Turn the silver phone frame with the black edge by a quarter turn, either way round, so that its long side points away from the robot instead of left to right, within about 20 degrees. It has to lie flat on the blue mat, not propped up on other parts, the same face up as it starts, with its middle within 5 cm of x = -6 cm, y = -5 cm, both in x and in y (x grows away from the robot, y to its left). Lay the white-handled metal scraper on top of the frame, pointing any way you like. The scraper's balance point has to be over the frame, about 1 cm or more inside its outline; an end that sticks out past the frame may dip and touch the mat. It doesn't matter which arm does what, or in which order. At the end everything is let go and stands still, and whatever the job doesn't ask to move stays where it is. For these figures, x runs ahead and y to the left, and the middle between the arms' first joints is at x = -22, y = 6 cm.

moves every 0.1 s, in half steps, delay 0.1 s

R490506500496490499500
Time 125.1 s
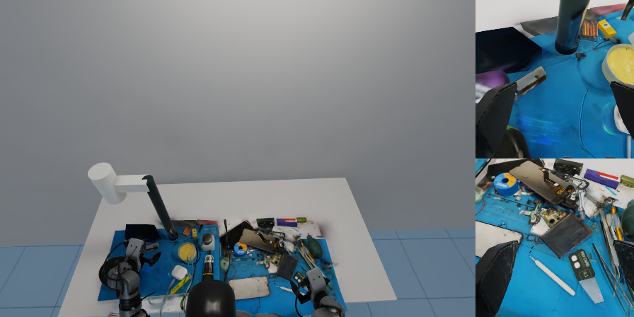C548 R558735320468558575592500539082e558733256 L417743345528561575595493470082e419737283

R478512500493482495500
R457524500486464490500
R440534497481450487500
R428540495479440484500e529458501
R426542493479440484500e532454510
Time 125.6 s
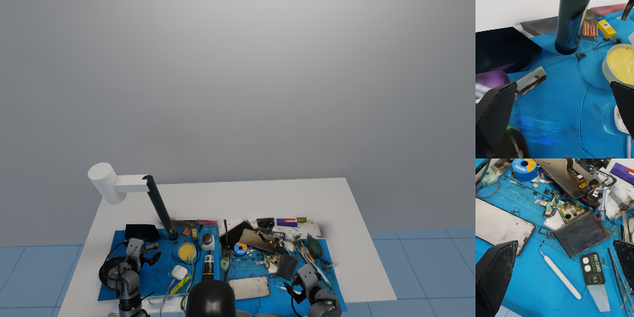C548 R551739320457566561581498558082e561730258 L417743345528561575595493470082e419737283

R426542495481440483500
R428540497483442483500
R430540495486442480500
R430542493486442478500
R430544493488442478500
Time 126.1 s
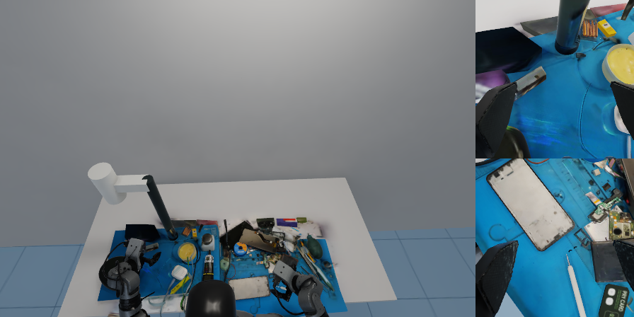C548 R534748320448581529547499588082e567722266 L417743345528561575595493470082e419737283

R431544490489442476500
R432548486489442476500e503464595
R434550484491442473500e489474604
R439560479489448476500
R445568480490454477500
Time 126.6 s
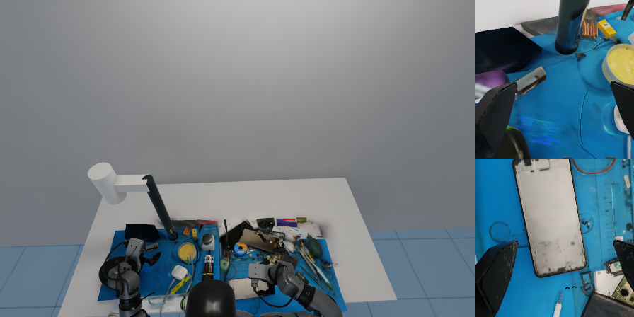C548 R517756321457590505503496600082e568716286 L417743345528561575595493470082e419737283

R468560483493474483500
R488546492498490488500
R498530498501498494500
R497516507
R498506509
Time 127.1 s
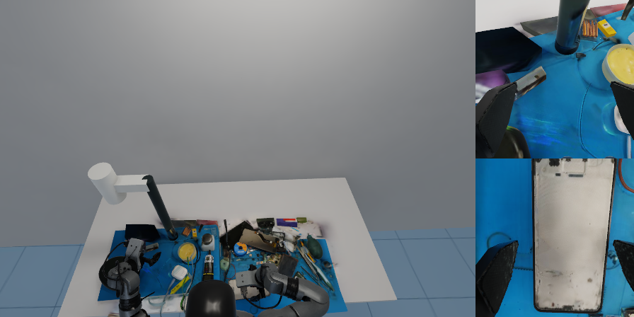C548 R511767317466594493487502599082e563720296 L417743345528561575595493470082e419737283

R496498509
R496496509
R496496509
R498494509
R496494509
R496494509
R498494509
R498494509
R498494509
R498494509
R498494509
R498494509
R498494509
R498494509
R498494509
R498494509
R498494509
R498494509
R498494509
R497494507
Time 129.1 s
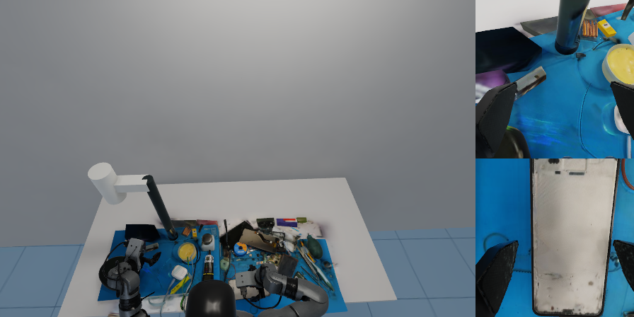C548 R511768317466594494487502599082e563720297 L417743345528561575595493470082e419737283

R499496504
hold
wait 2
R498504502502502500500
R501510504500506500500
R500516502
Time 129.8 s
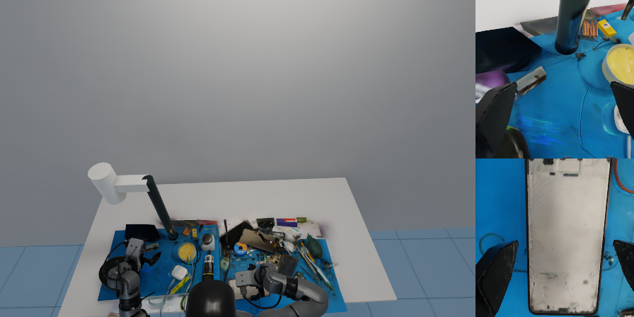C548 R511767319466594496487500599082e563720297 L417743345528561575595493470082e419737283

R502518500
R500518500
R500518498
R500518498
R500516498
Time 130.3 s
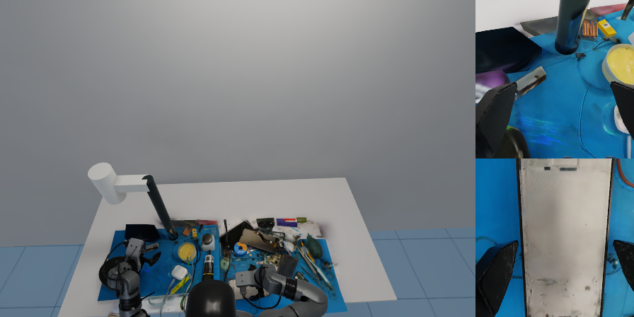C548 R511770319466594496489500599082e562722296 L417743345528561575595493470082e419737283

R500512498
R499510496
R499506496
R499504496
R500504498500500500482
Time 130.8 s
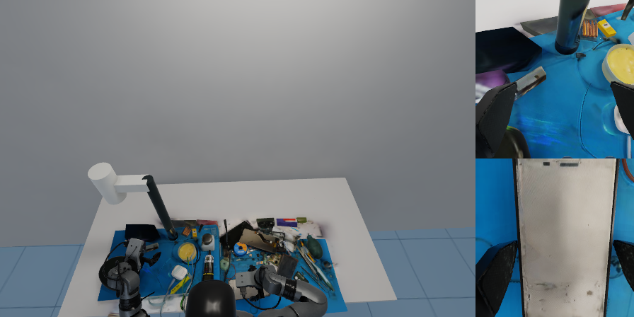C548 R511772319466594496489500599082e562723296 L417743345528561575595493470082e419737283

R499504496500500500482
R499504496498500500490
R499504496498500500490
R499504496498500500490
R501496496
R501488496
R499476496
R497468496
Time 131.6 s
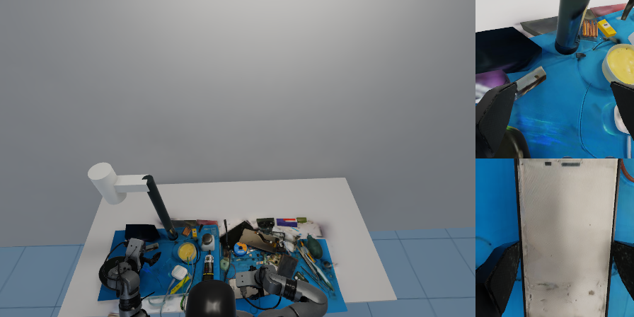C548 R511771319466594498490499599075e562722296 L417743345528561575595493470082e419737283

R498476498
R500488498
R500494498
R500496498
R500496498
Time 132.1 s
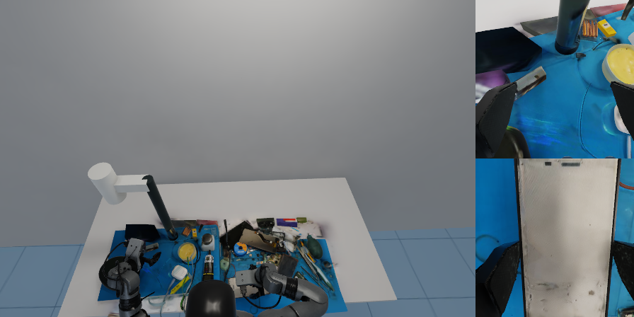C548 R511768319466594497490499599075e563721296 L417743345528561575595493470082e419737283

hold
hold
hold
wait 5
R500500500500488500490
R502500498500478500490
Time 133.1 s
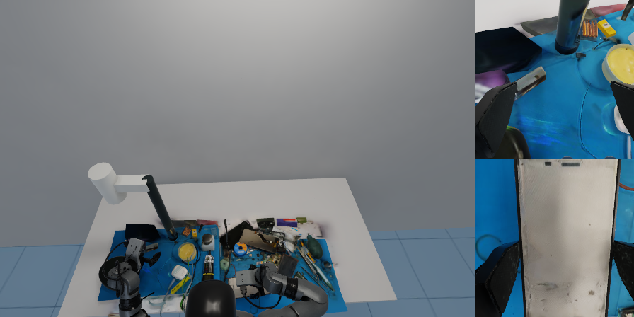C548 R511767319466594497489499599075e563720297 L417743345528561575595493470082e419737283

R505502495500458500490
R509502496500444500490
R509504496500434500490
R509504492500432500490
R511506492500432500490
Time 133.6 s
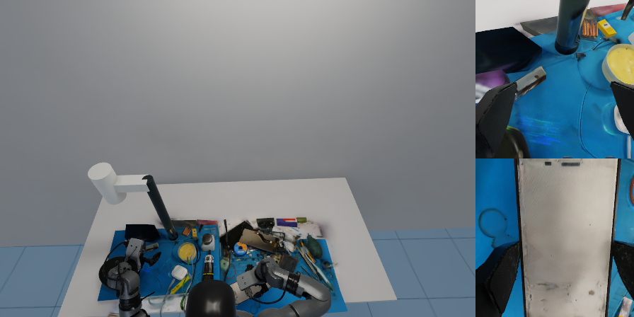C548 R512767318469594485454499589075e564716298 L417743345528561575595493470082e419737283

R511506494500432500490
R509508496500432500490
R509508496500432500490
R509510496500432498490
R509510496500432498490
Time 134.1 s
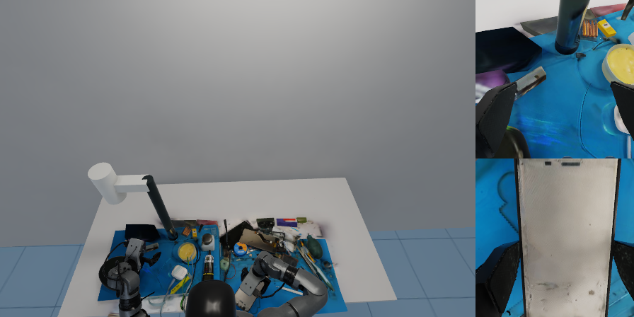C548 R513767316480594472416498555075e561716301 L417743345528561575595493470082e419737283

R508510497500432498490e476494533
R510512498500434498490e474490535
R509518494498444498490
R508526490496454499490
R508522497498474498490
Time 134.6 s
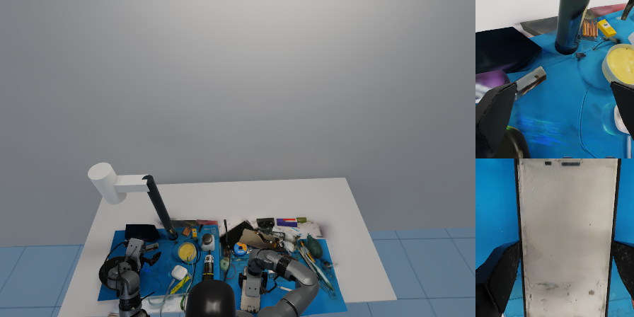C548 R514770314495594466400499510075e556716308 L417743345528561575595493470082e419737283

R504516501500488498490e490488514
R502508502e496484511
R502506498
R503506495
hold
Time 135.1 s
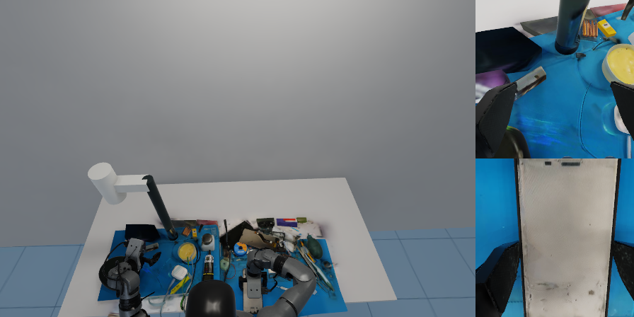C548 R515772314500594466400500500075e554715310 L417743345528561575595493470082e419737283

hold
hold
R502502500498502500514
R502502500498502500508
R500502500498500500506
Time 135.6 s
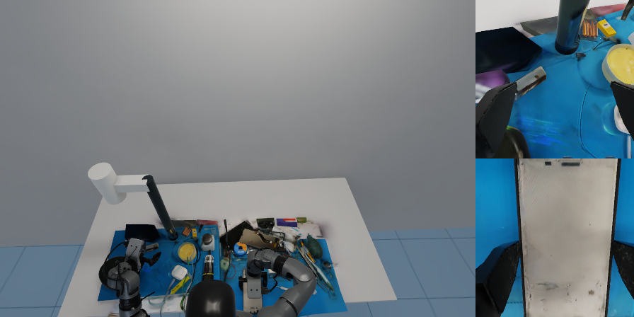C548 R515772314500594466400500500076e554715310 L417743345528561575595493470082e419737283

hold
hold
hold
R502494500
R502488500
R500470498
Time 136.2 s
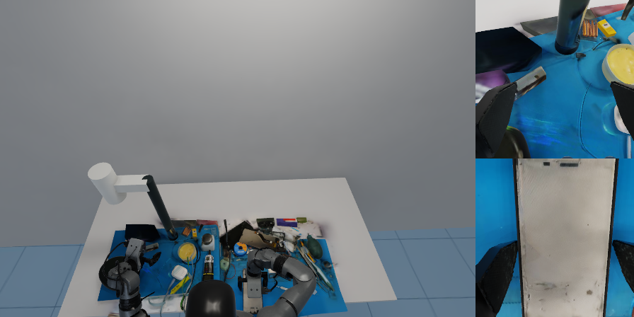C548 R515772314499594466400499500081e555714310 L417743345528561575595493470082e419737283

R496454499500502502500
R510454498500526502495e526450485
R526464495500548502495e539446466
R537482491498564502490
R533494490497568505493
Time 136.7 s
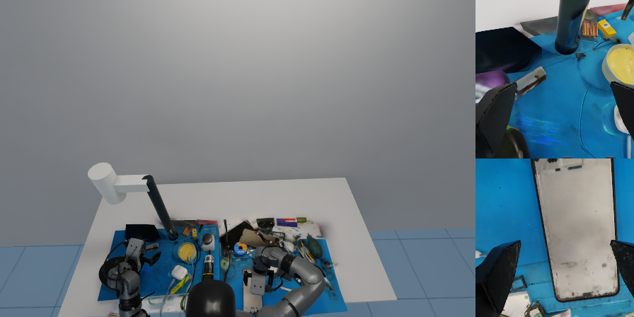C548 R520764315495595468402501520075e559706306 L417743345528561575595493470082e419737283

R533498494499570504490
R534498498501570504493
R536496499501570504490
R536498499501570504493
R537498501500572502490
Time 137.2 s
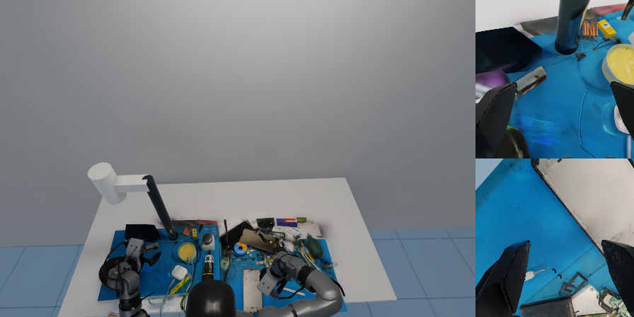C548 R530764315478595476427500568060e567699293 L417743345528561575595493470082e419737283

R538500499498572502492
R540500499498572502490
R542500498498572502493
R542500498498572502490
R544502498498572502492
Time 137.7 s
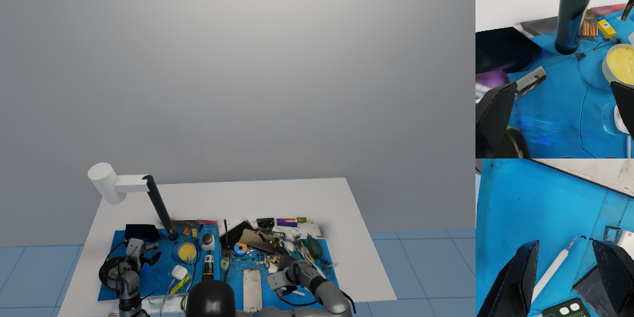C548 R540763317469595492473499596045e568692283 L417743345528561575595493470082e419737283

R548506495498574502489
R550508497498574500492
R546514496498556500493
R540520495498536500500
R532520496498518500500
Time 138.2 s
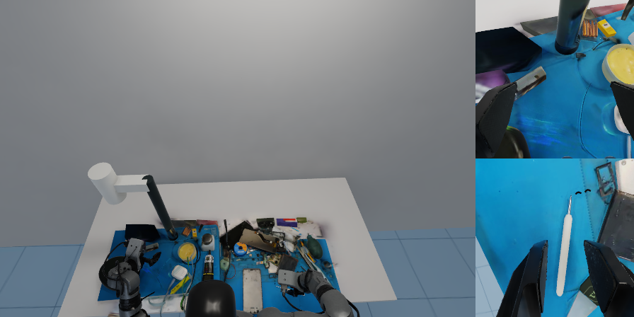C548 R550764317467594508521499598030e567688279 L417743345528561575595493470082e419737283

R520516496498508500500
R512510498
R508506497
R505504495
R505502495
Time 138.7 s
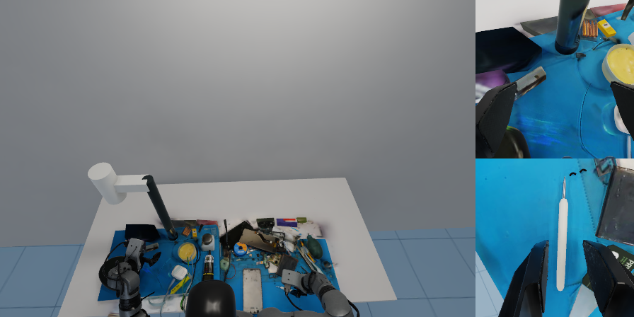C548 R553767317468594509525499597029e568689279 L417743345528561575595493470082e419737283

R505502495
R505504495
R505504495
R505502495
R505502495
R505502495
R505502495
R505502495
R505502495
R507512495498504498495
R509518492498508498495
R509524494500506500500
R508526497
R504524497
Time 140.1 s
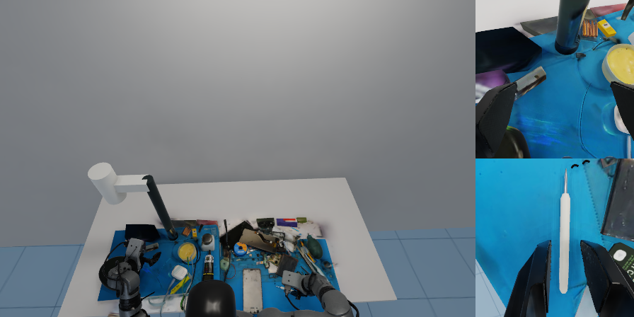C548 R554769317468594510527500596025e568691280 L417743345528561575595493470082e419737283

R506520497
R506512497498502498475
R506506497498500498475
R506504497499502496489
R506504497499502496493
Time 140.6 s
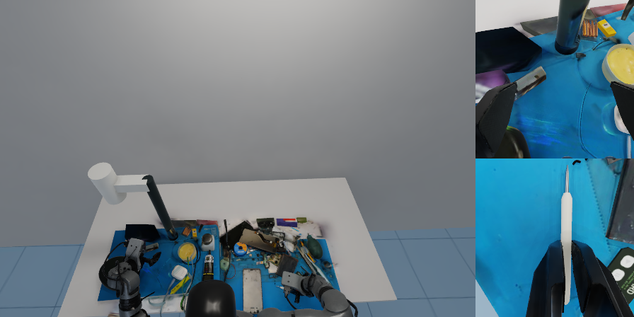C548 R554772317467594510528500596008e568692281 L417743345528561575595493470082e419737283

R506504497500502498493
R506504497500500498493
R506494497
R506486497
R504470497
R502456498
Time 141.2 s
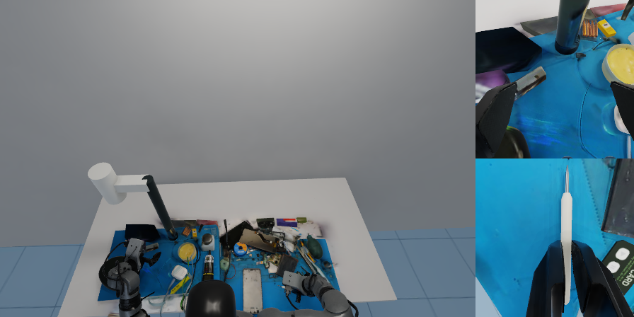C548 R555770317469594511529498596008e568691281 L417743345528561575595493470082e419737283

R500468498
R498486498
hold
hold
hold
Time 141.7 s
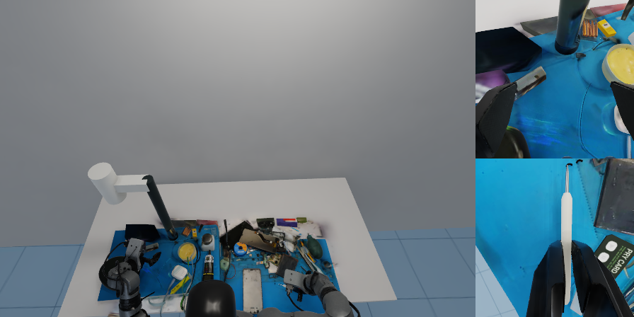C548 R555766317469594511528498596008e567689278 L417743345528561575595493470082e419737283

R478500500
R459498499498496500493
R421498500498492500493
R396498501500488498493
R378498498500486498493
R379496496500486498493
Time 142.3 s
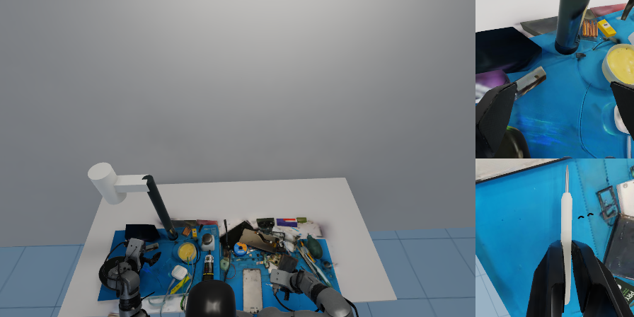C548 R540765317467594508523499597008e567691281 L417743345528561575595493470082e419737283

R391500494498488498493
R405502493497490496493
R436510494499494494493
R460514495
R486520499e491534520
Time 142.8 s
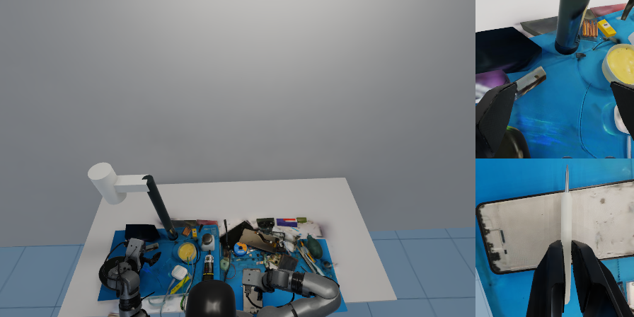C548 R517766317467594505514500599008e566701296 L417743345528561575595493470082e419737283

R492520501e498528509
R499516508
R498508513506498501493
R499506506
R498502502
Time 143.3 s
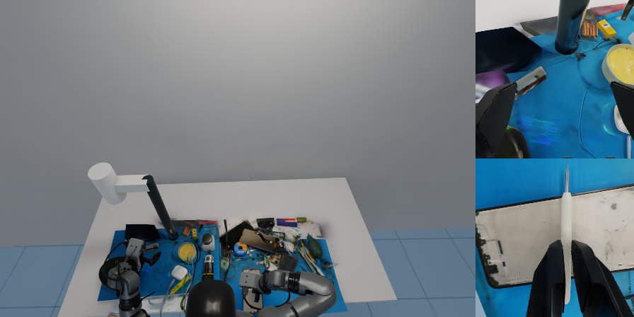C548 R516770317468595505515500599008e565705298 L417743345528561575595493470082e419737283

R498502502
hold
hold
R498500502502498500516
R498500502502498500516
R498500500500498500511
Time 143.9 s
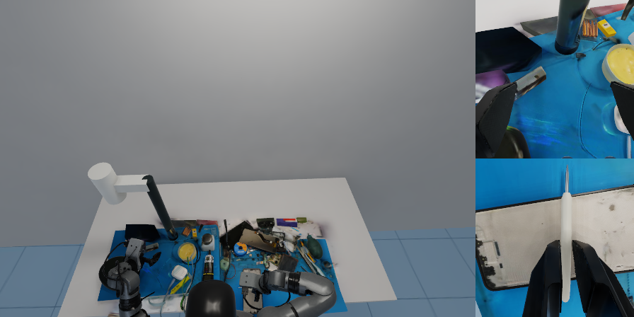C548 R516770317467594505515500599016e565705298 L417743345528561575595493470082e419737283

hold
hold
hold
hold
R500492502
R500484502
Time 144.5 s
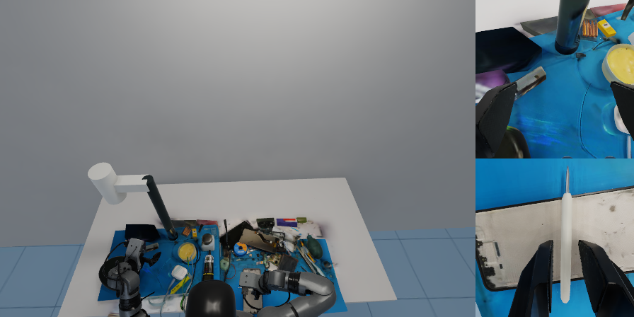C548 R516770317467594505514500599022e565705298 L417743345528561575595493470082e419737283

R500468500500500500514
R497456496498500500514
R505448495498500502520
R511448492499500504513
R517446493499500508521
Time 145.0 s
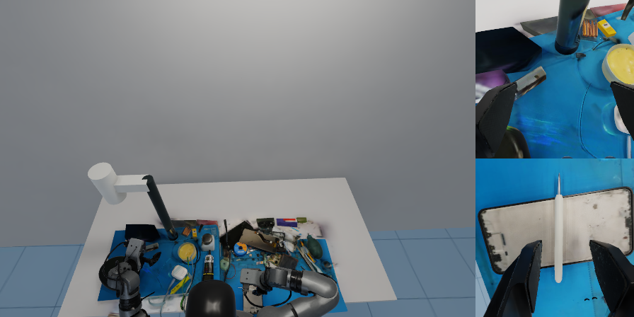C548 R517762318468595506515498599044e565700296 L417743345528561575595493470082e419737283

R517442495500498510516
R516452497502496510515
R510462500501496508509
R502478500501496506505
R500490500
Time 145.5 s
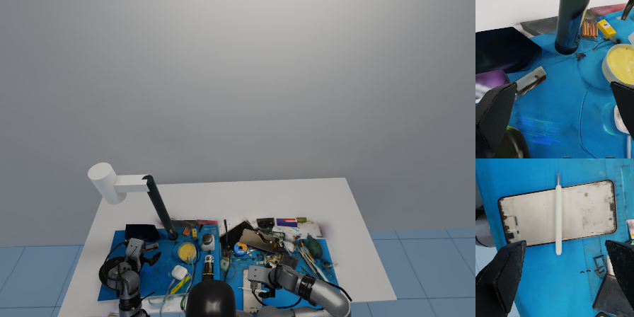C548 R522752317464593506515500599068e567691285 L417743345528561575595493470082e419737283

R498496502
hold
hold
hold
hold
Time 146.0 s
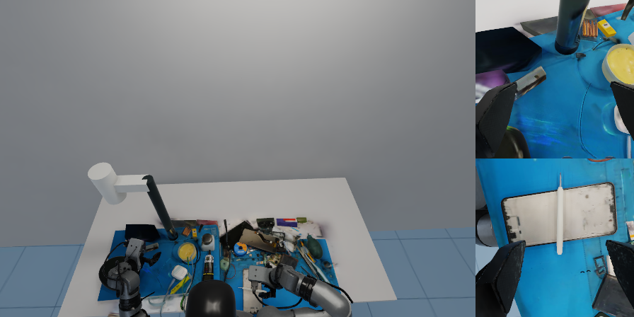C548 R521751317463593505514500599069e567690284 L417743345528561575595493470082e419737283

hold
hold
hold
hold
hold
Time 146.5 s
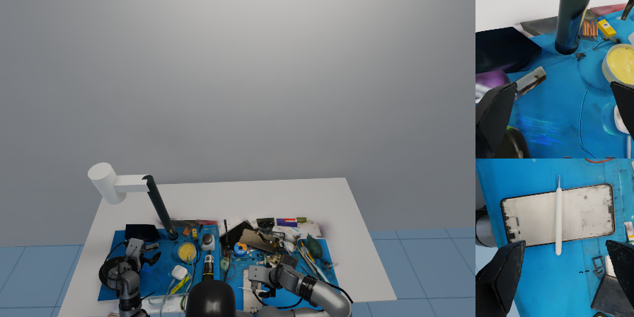C548 R521751317463593506514499599069e567690284 L417743345528561575595493470082e419737283

hold
hold
hold
hold
hold
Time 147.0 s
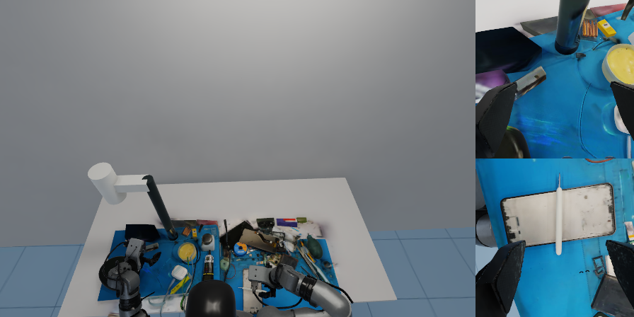C548 R521751317463593506514499599069e567690284 L417743345528561575595493470082e419737283

done
